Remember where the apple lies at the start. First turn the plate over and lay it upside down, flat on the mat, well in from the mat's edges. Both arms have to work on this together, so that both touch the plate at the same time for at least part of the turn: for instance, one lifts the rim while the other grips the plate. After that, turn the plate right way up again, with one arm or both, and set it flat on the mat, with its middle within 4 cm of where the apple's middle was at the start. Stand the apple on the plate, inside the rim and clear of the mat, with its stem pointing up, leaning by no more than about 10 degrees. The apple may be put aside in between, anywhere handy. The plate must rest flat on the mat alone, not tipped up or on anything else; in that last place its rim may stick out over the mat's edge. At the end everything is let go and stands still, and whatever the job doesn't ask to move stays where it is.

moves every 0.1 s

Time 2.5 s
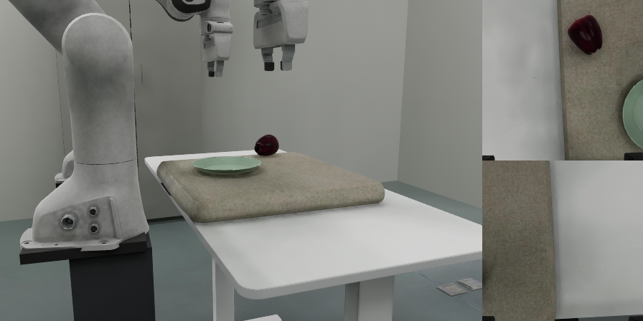C511 R520501471501600501529500404079e408417438 L481504592497600499532500405078e373417559

R496507508504500501500 L501505495499494501500
R492514517508500503500 L501510490498488501500
R486527532515499505500 L502519482496477502487
R480539544521498507500 L503527474494469503487
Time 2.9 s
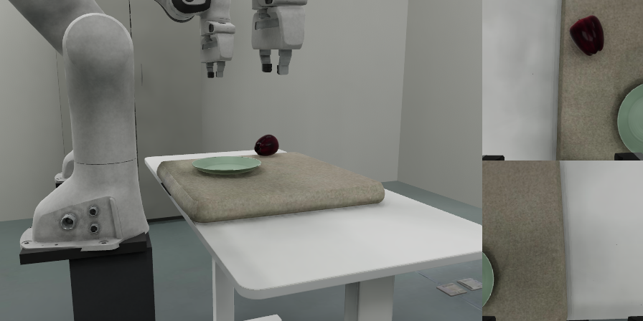C511 R518503476500600509529509405078e409417437 L481506590497600496543498410062e373417558

R477548550524498508496 L504534470493465504490
R476553551525498509500 L504538470493463505500
R476554551524498510495 L505539471493462505486
R477553550524498510500 L505539472493461505500
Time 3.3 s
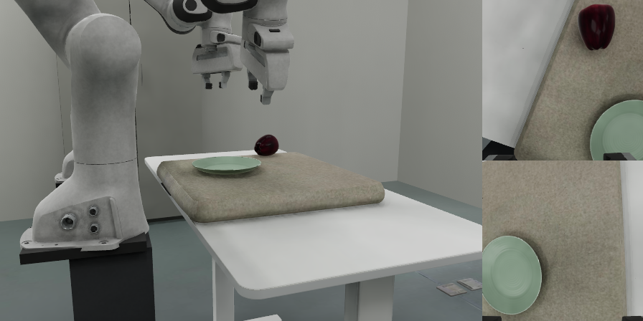C511 R510515492492593535529536411071e417415432 L482514580497599488572494431046e378415558

R478553549523498510500 L505538472493461505486
R479553549522498510500 L504537472493461505500
R480555546520498509500 L504537472493461505487
R482557544517498508500 L504537471493461505500
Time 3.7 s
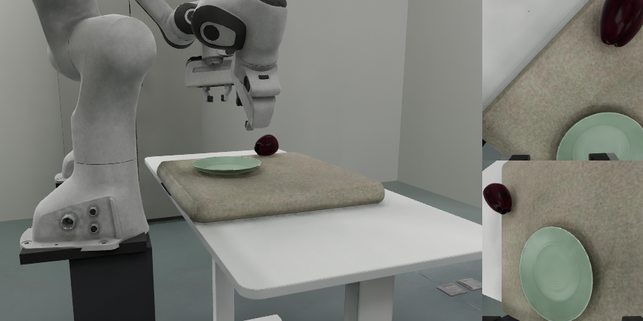C511 R502527507483579559526562425071e434412432 L483523572499598480593493464030e384413558

R488555533510498506500 L504537470493461505487
R496551524503499503500 L504537469493461505500
R505537514 L503538468493462505487
R508524509 L503538468493462505500
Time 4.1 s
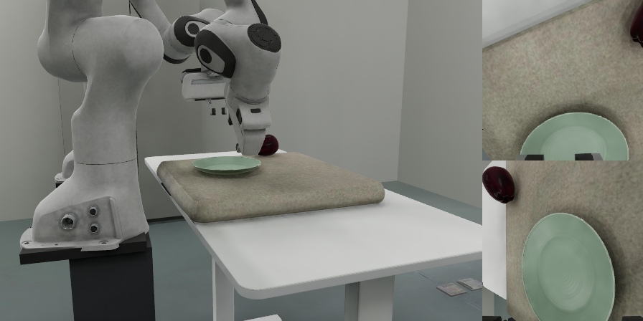C511 R498539514479574564524567430071e448410444 L485532564506596473600495503012e391411559

R508514505 L502544472494467505491
R506507503 L501550476496472505500
R503505502 L500554485498481505500
R502505502 L499555491499489505505
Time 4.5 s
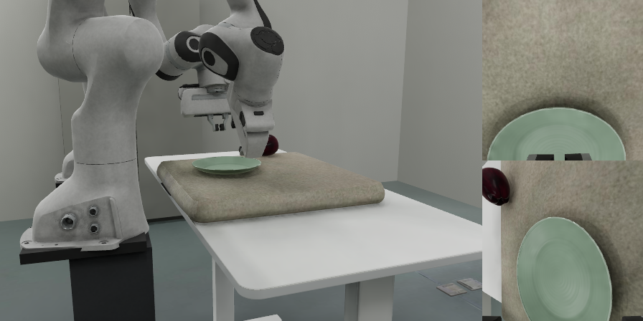C511 R500540515479574563524567430071e450410448 L485543558511595470596498529006e403410562

R501506501 L500542495500495504500
R501505501 L503527497
R501505501 L505515498
R501503501 L505507498
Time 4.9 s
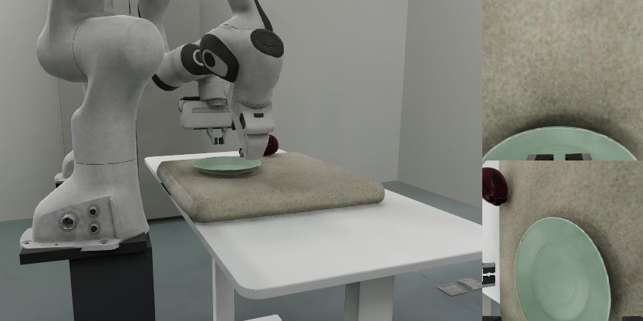C511 R500542515479575563524567429071e451410449 L485551557509595471595501532007e415411564

L503504499
L501504500
L500504500
R499498500 L500504500
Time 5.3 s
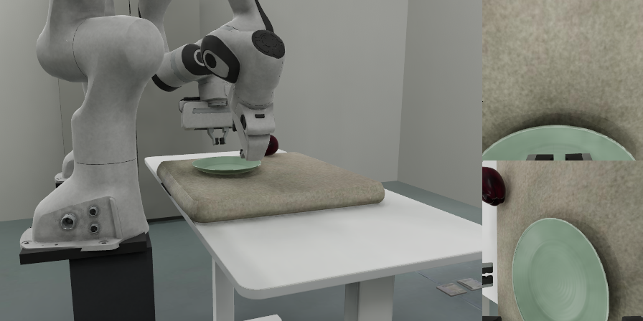C511 R500542515479575563524566429071e451410450 L486551557510595471595500532007e416411564

R499498500 L500503500
R499498500 L501502500
R499498500
R499498500
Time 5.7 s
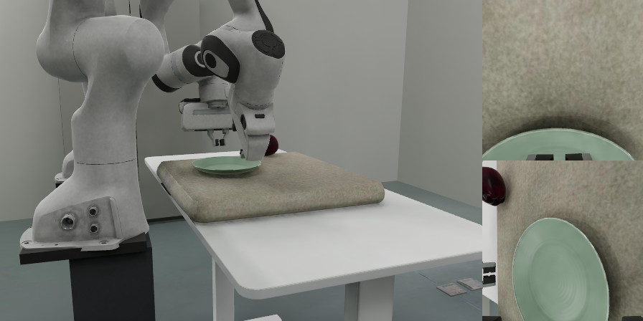C511 R500542515479575563524566429071e451410450 L486552557509595471595501532007e417411564

R499498500
R499498499
R499498499
R499498499
R499498499 L498508499
R499498499 L496516499
R499498499 L496521499
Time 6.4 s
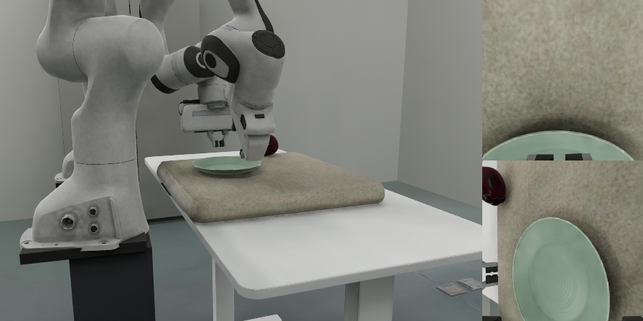C511 R500542515479575563524566429071e451410450 L485553557511595470595499533007e419411564

R499498499 L498523499
R499498499 L500522499
R499498499 L502519500
R499498499 L502516500
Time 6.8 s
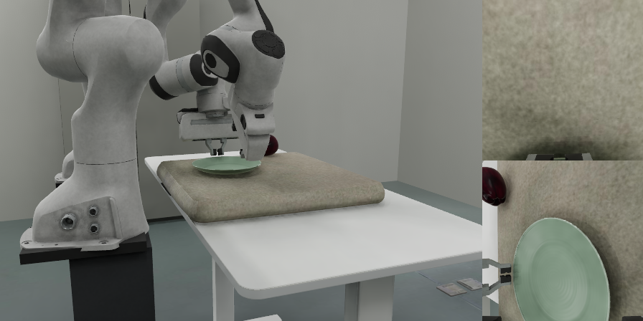C511 R500542515479575563524566429071e451410450 L484559557510595471595500532007e427413564

L502514501
L502511501
R498500499 L502511500
R499500499 L502512501
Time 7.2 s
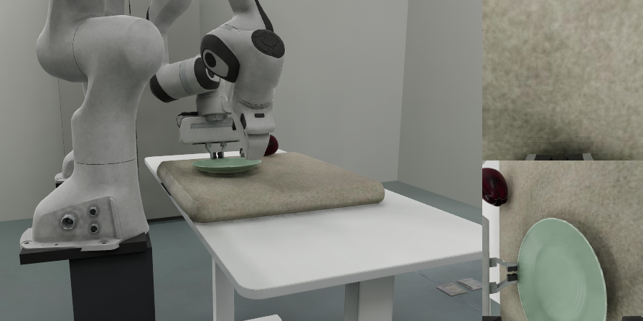C511 R500542515479575563524567429071e451410450 L484561558511595471595499532008e431414564

R499501499 L502511500
L502512500
L502512500
L502511499
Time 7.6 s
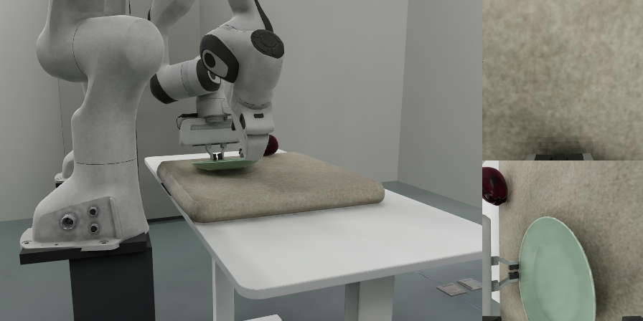C511 R500542515479575563524567429071e451410449 L484562558511595471595499532008e432415565

L502510499
L502509499
L502508498
L502508498
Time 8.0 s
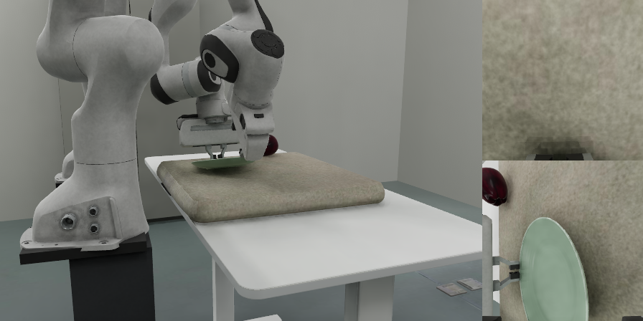C511 R500542515479575563524567429071e451410449 L484563558511595472595499532008e433415565

L502507498
L502507498
L502507498
L502507498
L502507498
L502507498
L502507498
L502507498
R498506504 L502507498
R496511507 L502507498
R492521514500499500495 L502507498
R489531520499499500495 L502507498
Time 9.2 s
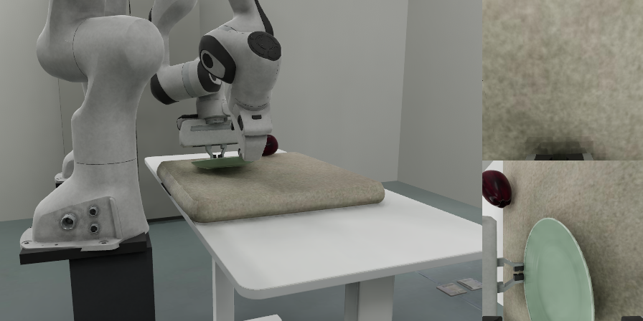C511 R499542517480573566523569431066e451410451 L484563558511595472595499532008e433415565

R489538523498498501500 L502507498
R492540524496497501500 L502507498
R497537523496497501500 L502507498
R502530518496498500500 L502507498
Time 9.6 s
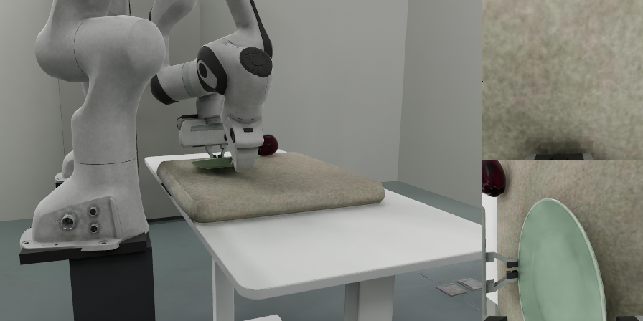C511 R495549522479572566523569431064e455412461 L484563558511595472595499532008e433415565

R503525515496498500500 L502507498
R503521513497499500500 L502507498
R502515512498499499496 L502507498
R502511511 L502507498
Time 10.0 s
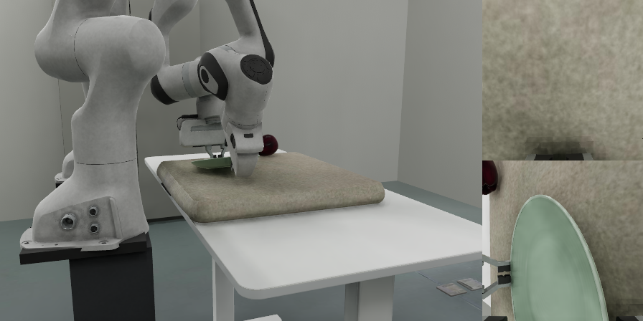C511 R495552524479573565523568431060e457413466 L484563558511595472595499532008e433415565

R501507510498498499487 L502507498
R501504509498499500494 L502507498
R501503509497499500483 L502507498
R501501509497499500493 L502506498
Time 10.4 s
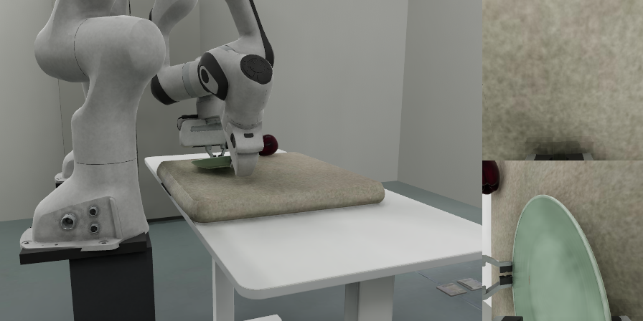C511 R495552524479573565523568431039e457413466 L484563558511595472595499532008e434415565

R501499509497499500480 L502506498
R500498510498499500494 L502505498
R500498508498499500479 L502505498
R500497508498499500493 L502503498
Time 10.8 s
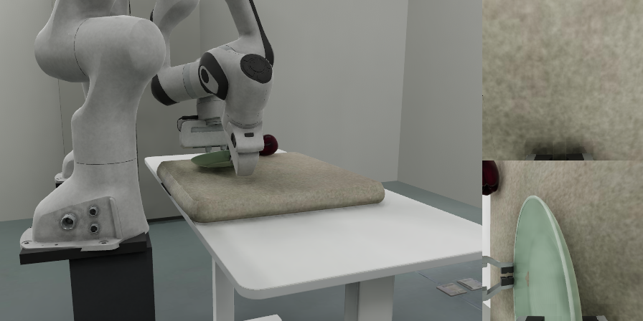C511 R495552525479573565524568430013e457413466 L484564559510595472595500532008e435416565

R500498507498499501480 L502503498
R499498507498499501493 L502502498
R499498507498499501494 L502502498
R499498507498499501494 L502502498
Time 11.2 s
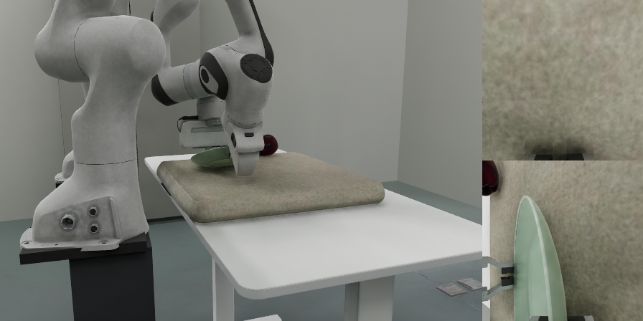C511 R495552525480574565523568430006e457413466 L484564559510595472595500532008e435416565

R499498507 L502502498
R499498507 L502502498
R499498507 L502502498
R499499506 L502502498
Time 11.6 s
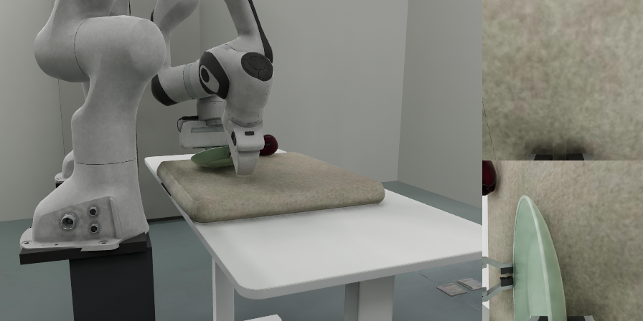C511 R495552525479575563523567429006e457413466 L484564559510595472595500532008e435416565

R499499506 L502502497
R499499506 L502502497
R499499506 L502502497
R499499506 L502502497
R499499506 L502502497
R499499506 L502502497
R499499506 L502502497
R499499506 L502502497
R499499506 L502502497
R499499506 L499483508
R499499506 L495464519
R500489505497501499493 L492450529499501499500
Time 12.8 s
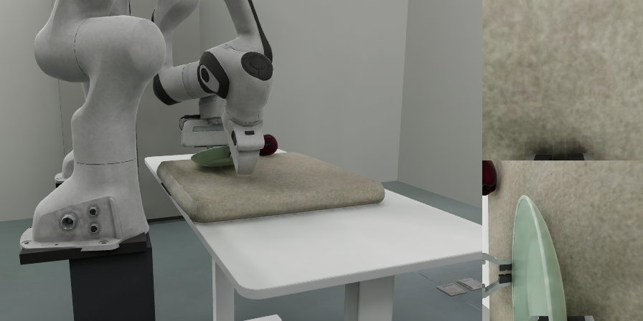C511 R495552525479575563523566429007e456413466 L485563561508596472595501530008e432415566

R502479504494504498493 L486438536498502497500
R506467499487510496493 L483441529499508493505
R509457496483516494493 L481448520500514491505
R512450492478521493494 L484461508501520490509
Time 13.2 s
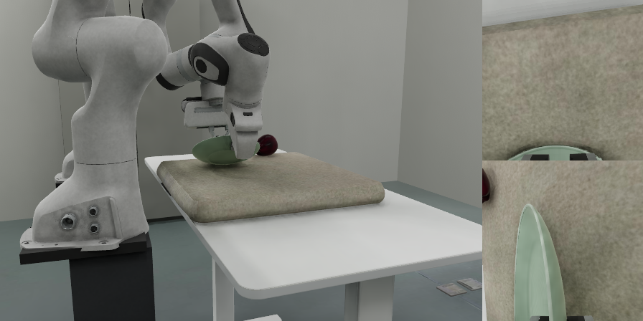C511 R497545528485584552519554418006e452411461 L486550569511595470598496522013e415410567

R512447486475524493494 L488471501502526489506
R512453480473526495494e450495453 L491477499502529489510
R516458476469529496493e447498468 L493480499502530489506
R521461473464533498493e448499483 L494480498502530488509
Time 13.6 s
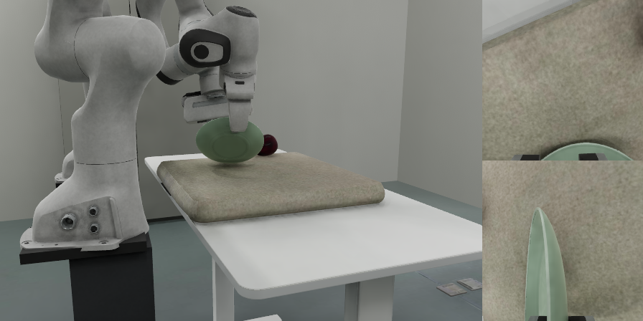C511 R497535529494593536507536407007e444410452 L486545570513594469599484494024e408410566

R524463471460536499493e454500495 L496479497502530488506
R525465470456538502493e466501506 L498477495502530488509
R528467470454539503493e482501516 L499476494501530488506
R531470472453539506493e503501525 L499476494501531487509
